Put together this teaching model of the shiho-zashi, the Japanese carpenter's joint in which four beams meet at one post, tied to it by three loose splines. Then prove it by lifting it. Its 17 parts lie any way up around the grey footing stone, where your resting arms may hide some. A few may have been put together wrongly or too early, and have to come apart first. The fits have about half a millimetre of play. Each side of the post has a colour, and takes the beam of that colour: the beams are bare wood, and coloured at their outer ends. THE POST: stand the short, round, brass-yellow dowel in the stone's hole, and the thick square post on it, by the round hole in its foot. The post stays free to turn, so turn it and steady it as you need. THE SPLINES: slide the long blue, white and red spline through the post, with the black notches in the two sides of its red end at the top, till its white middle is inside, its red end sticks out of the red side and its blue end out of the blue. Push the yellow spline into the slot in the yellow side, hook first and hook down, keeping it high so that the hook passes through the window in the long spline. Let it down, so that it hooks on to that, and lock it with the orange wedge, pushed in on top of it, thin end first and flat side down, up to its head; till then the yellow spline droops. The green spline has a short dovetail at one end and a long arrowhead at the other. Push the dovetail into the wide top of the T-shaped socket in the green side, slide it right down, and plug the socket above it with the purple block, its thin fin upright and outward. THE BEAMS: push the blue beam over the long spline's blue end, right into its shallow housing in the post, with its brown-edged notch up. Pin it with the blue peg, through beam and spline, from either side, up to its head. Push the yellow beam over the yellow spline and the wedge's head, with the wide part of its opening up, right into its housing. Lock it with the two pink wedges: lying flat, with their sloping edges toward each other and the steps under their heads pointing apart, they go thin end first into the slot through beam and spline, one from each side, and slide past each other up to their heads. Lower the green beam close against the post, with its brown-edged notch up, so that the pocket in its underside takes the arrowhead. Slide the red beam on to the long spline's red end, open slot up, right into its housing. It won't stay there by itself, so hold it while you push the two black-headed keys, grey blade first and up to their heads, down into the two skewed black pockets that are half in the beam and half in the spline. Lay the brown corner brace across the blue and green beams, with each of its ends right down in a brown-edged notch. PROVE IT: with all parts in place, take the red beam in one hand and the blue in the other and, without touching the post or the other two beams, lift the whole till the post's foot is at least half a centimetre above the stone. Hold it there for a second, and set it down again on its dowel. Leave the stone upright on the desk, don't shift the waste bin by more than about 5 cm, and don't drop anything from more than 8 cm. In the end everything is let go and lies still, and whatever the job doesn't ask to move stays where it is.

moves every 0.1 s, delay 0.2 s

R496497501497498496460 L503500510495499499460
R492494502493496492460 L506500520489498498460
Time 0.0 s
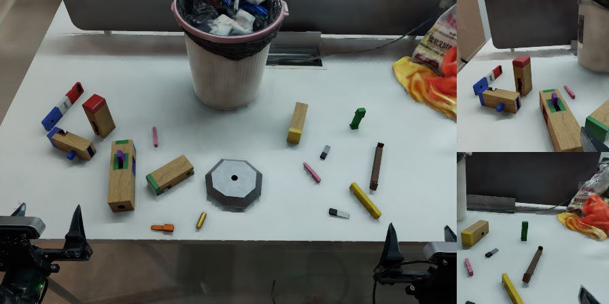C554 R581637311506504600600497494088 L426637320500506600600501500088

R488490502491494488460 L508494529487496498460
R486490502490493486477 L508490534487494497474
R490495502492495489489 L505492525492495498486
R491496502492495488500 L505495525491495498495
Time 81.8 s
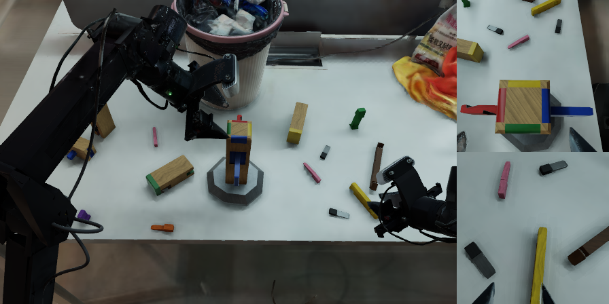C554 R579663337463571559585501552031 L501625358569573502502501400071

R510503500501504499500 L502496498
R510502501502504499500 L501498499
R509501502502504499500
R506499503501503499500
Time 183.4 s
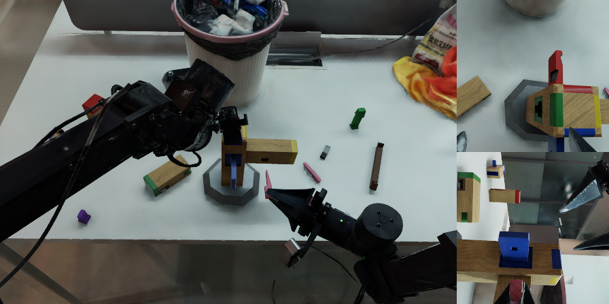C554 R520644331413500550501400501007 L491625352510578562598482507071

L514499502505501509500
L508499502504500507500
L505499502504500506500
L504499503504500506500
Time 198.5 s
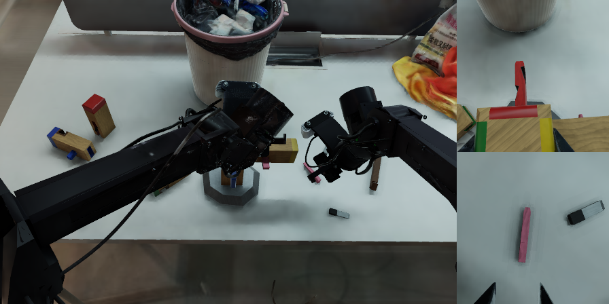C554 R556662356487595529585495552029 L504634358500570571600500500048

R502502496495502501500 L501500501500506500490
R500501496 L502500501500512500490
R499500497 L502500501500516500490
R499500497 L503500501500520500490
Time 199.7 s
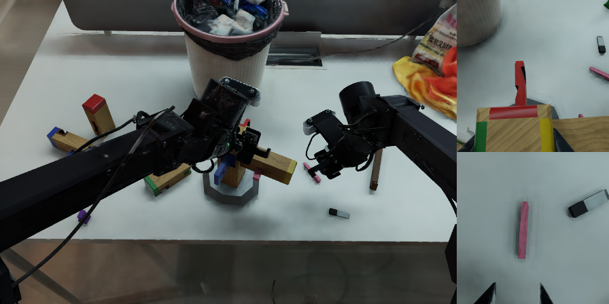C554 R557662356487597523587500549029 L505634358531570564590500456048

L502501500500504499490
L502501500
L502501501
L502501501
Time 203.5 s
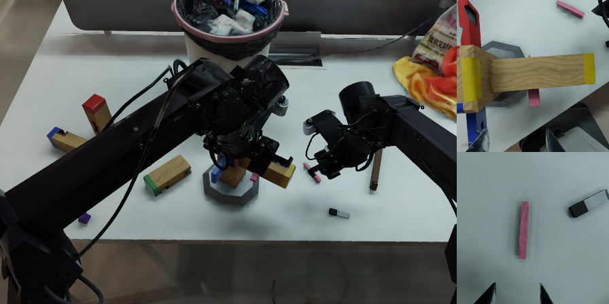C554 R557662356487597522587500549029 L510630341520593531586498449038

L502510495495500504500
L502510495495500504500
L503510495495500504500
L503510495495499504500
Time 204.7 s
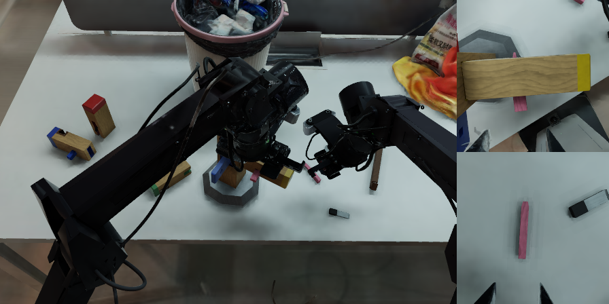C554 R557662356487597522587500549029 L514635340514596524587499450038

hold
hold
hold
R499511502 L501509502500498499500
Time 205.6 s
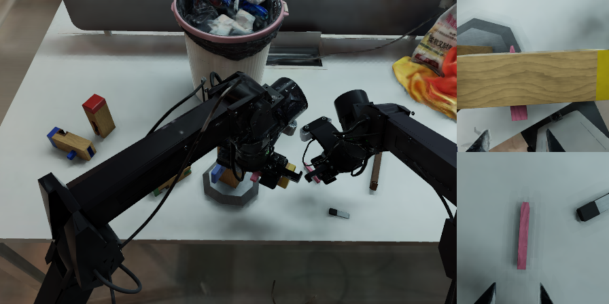C554 R556668357487597522587501549029 L514642339511597522588501452038

R499514503 L502506505501498498500
R499510502 L501502505501498498500
R499509502 L502501504
R499508502 L501503503
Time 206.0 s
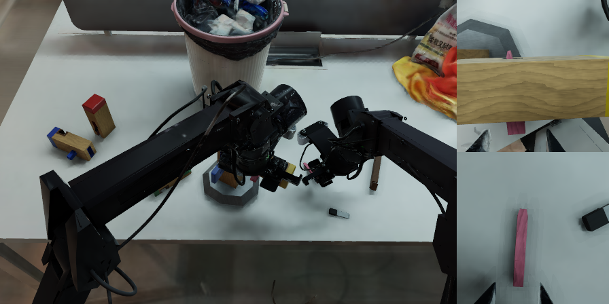C554 R556673358487597522587500549029 L514646340512597522588500453038

R499509502 L501503503
R499509501 L502503503
R500507501 L502501503
R500504501 L502499503
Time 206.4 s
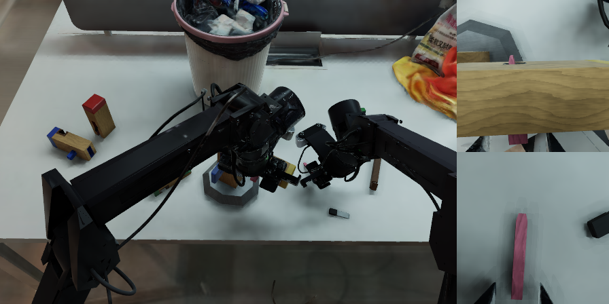C554 R555676358487597522587500549029 L514648341511597522589500454038

R500502501 L501498502
L501498502
L501498502
R500501500500501499471 L501497502501500498462
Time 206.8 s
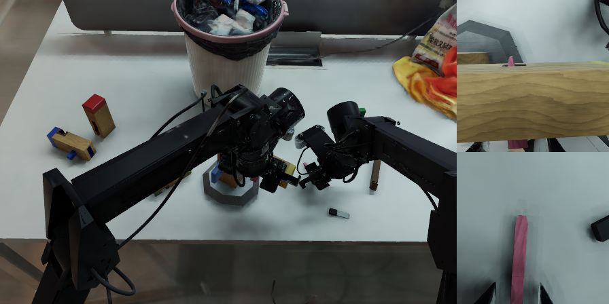C554 R555677359487597522587500549029 L514648341511597522589500454038

R501501500500501499471 L501498502501500499462
R501501500500500499485 L501498501501500499476
R501500500500500500494 L500498501501500500488
R501500500500500500494 L500498501501500500488
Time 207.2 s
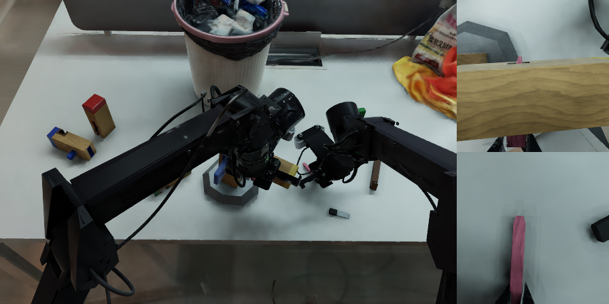C554 R555678359488597522587500548007 L515648341513597522589499454013

R501500500500500500494 L500499501501500500488
hold
hold
hold
hold
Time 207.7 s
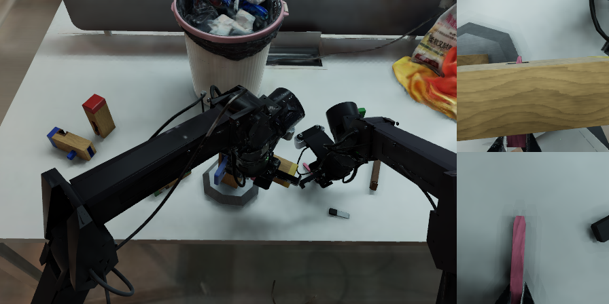C554 R555678359487597523587500548007 L515648341512596523589500454012

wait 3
R500487500502498500494
R500473501504497500494
R499472504510492500494
R498477507516489501494
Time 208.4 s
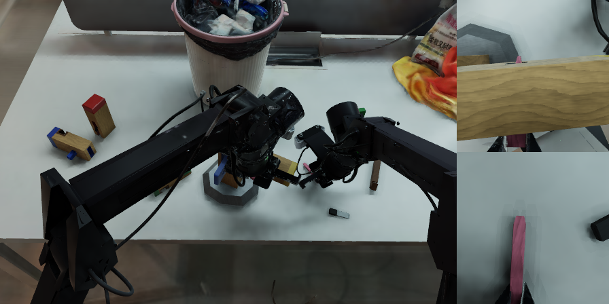C554 R555676359487597523587500549007 L515648342513596524589500454012

R498486508518486501494
R498486510520486501494
R498485512521486500494
R498485512521486500494
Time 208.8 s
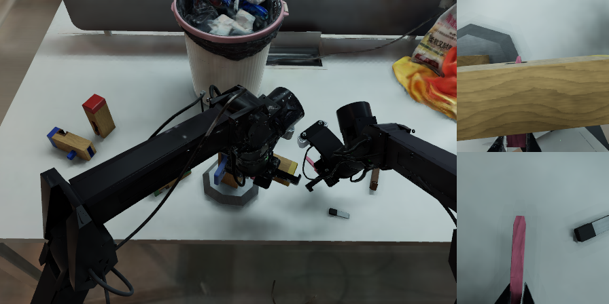C554 R556670359484592536580491559007 L515648342513596524589500454012

R497484512521485500494
R497484511521485501494
R496483512521485500494
R495483511521485500494
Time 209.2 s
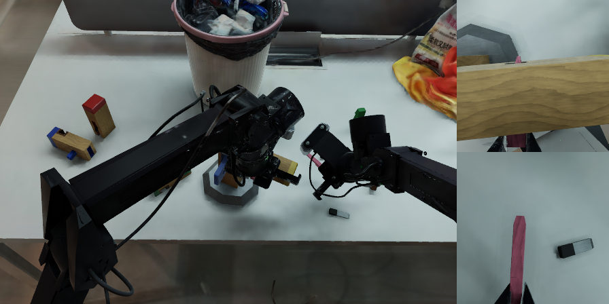C554 R557668361478582553570475567007 L515648342513596524589500454012

R494482511521485500494
R494482510521484500494
R493482510522484499493
R492482509522484499493
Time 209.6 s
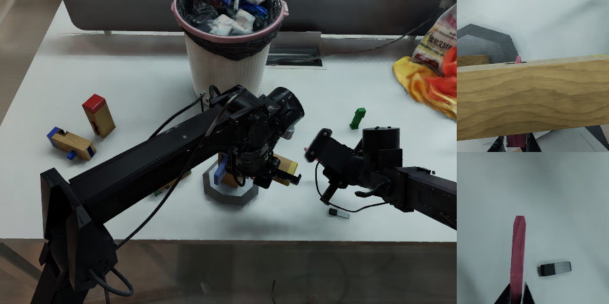C554 R556665364468569565558459571007 L515648342513596524589500454012

R490482509521484500493
R489483508520484500493
R488485506519484499493
R487485505520484499493
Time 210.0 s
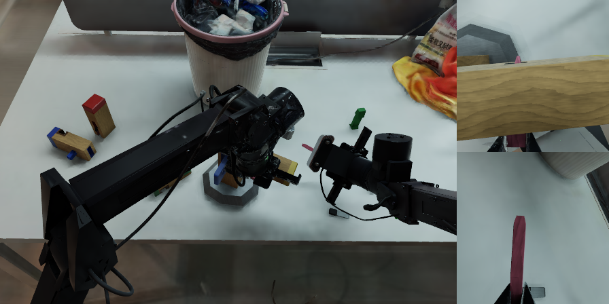C554 R555661366457553573544441568007 L515648342513596524589500454012

R486485505520483499493
R486486504519483499493
R484486504519483499493
R484485504519483499493
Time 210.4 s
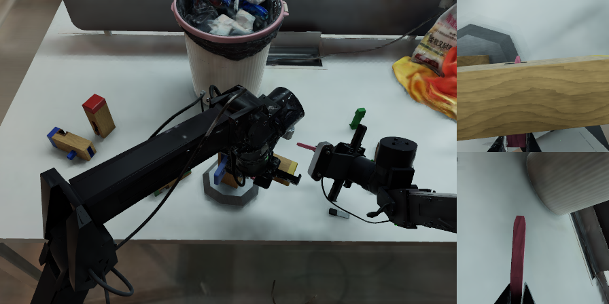C554 R551659368444539573530427561007 L515648342513596524589500454012

R482484503520483500493
R482485502520483500493
R482486501519483500493
R482485501519483500493
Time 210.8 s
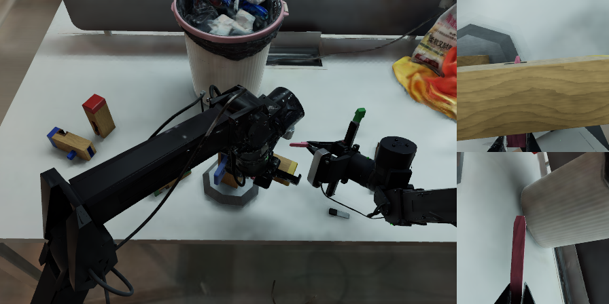C554 R546656369430525567518415550007 L515648342513596524589500454012

R482486500519483500493
R481487499518483499493
R480487498518483499493
R480488498518483500493
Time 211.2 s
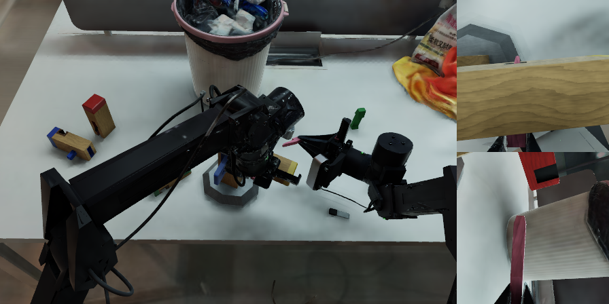C554 R540653370418512556509406533007 L515648342513596524589500454012

R481489497518483500493
R482489497518484500493
R487491497512489500493
R489493497511490500493
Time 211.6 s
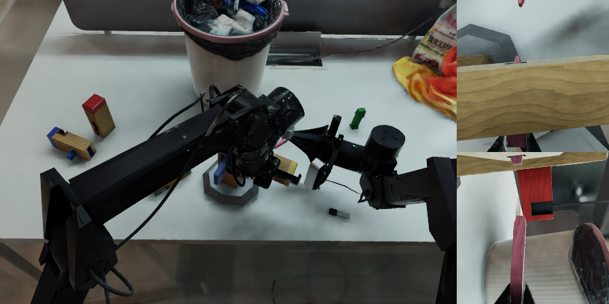C554 R534650371408503540503401515007 L515648342513596524589500454012

R489494497511490500493
R491495497509492500493
R493496495506495500493
R494496494504498501493
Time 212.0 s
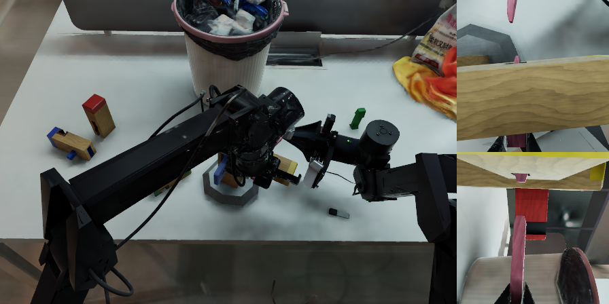C554 R530648370404499528502400502007 L515648342513596524589500454012

R494497493503498501493
R494498493
R494499494
R496498496
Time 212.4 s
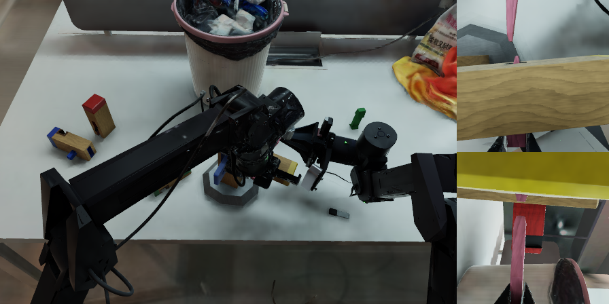C554 R529648368403497525502400498007 L515648342513596524589500454012

R497496498
R499495500
R499495500
R499494500
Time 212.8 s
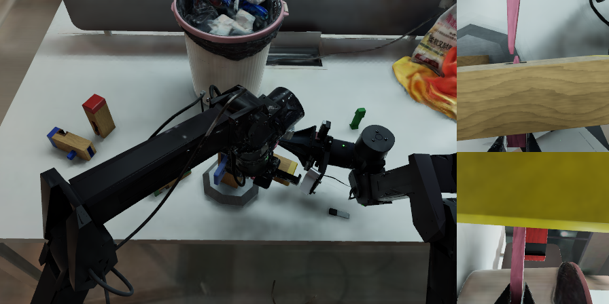C554 R528649367403497524502400499007 L515648342513596524589500454012

R499494500
R499495501
R499498501
R499499501
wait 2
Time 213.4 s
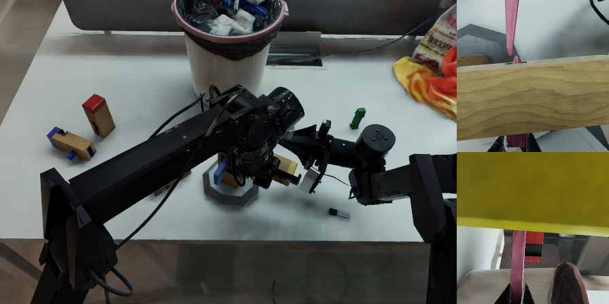C554 R528647367403497524502400498007 L515648342513596524589500454012

hold
R499500500500497500493
R497500501500494500493
R497503499500493500493
R497506498499493500493
R498505498499495500493
R499504498
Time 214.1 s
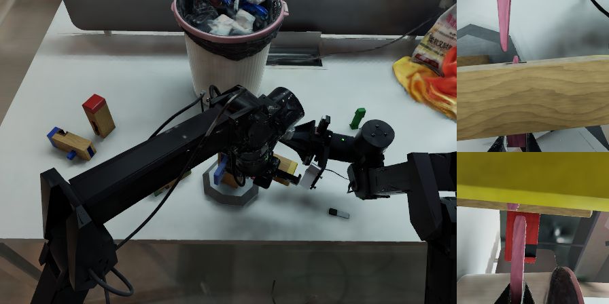C554 R527646368402496519503400496007 L515648342513596524589500454012

R500504498
R500504498
R500504498
R500503499
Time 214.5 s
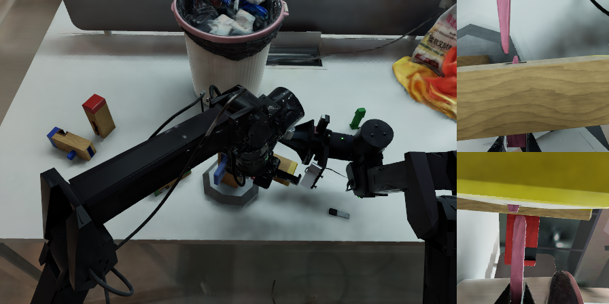C554 R526646368401496516503400496007 L515648342513596524589500454012

R500503500
hold
hold
hold
